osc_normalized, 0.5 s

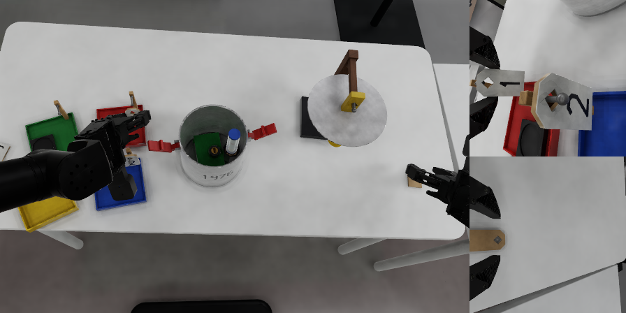R 488 -549 64, 61 -9 -79, -14 -99 0, 51. L 615 189 84, 68 -11 -72, -6 98 -20, 35. Camera 168 21 962, 36 -9 -93, -2 -100 8

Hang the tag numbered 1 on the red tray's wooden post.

[0.006, -0.027, -0.101, 0.002, 0.002, -0.022, -0.24, 0.000, 0.000, 0.000, 0.000, 0.000, 0.000, 1.00]
